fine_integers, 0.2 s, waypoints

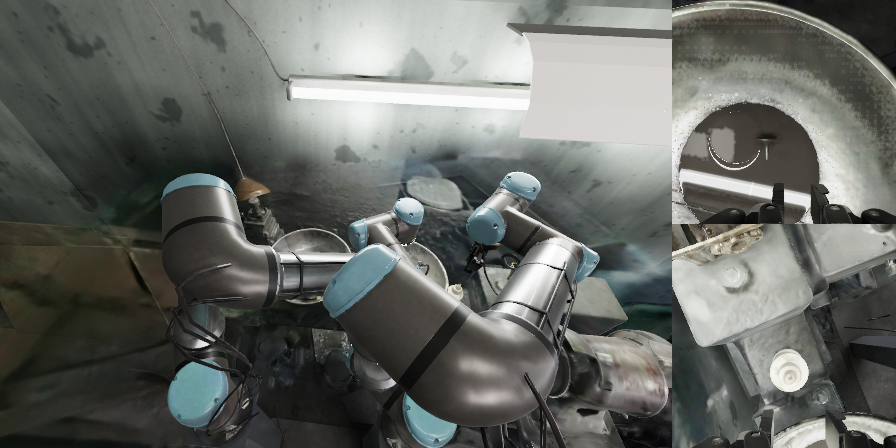R 389 -435 163, 0 0 -100, -91 42 0, 40. L 385 -204 67, -1 0 -100, -20 98 0, 22. Camera -122 -42 847, 68 3 -73, 7 -100 2
38873,-43502,16344,16858,-26450,-9,3954,38473,-20359,6710,3096,-31189,-60,2216

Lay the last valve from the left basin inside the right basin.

38873,-43502,16344,16851,-26456,-19,3993,40503,-12080,12102,4027,-31133,41,2202
